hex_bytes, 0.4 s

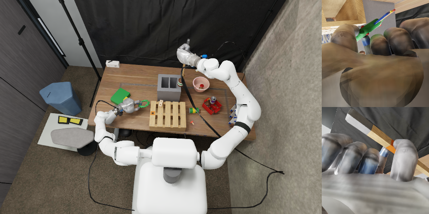R 168 779 826, 29 25 92, 95 7 -32, 11, tips -44 -159 215, -46 -192 218, -19 -163 136, 2 -167 131, 22 -172 125. L -169 1261 693, 72 67 19, 30 -54 79, 10, tips -37 152 211, -41 188 216, -11 152 137, 10 155 132, 31 158 127. Camera 1379, 0 88 48, 100 -1 0

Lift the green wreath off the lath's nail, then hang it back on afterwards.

7DEA388377C77FD813FFF800800800800800800800800800800800800800800800800800800800800800FFF800800800800800800800800800800800800800800800
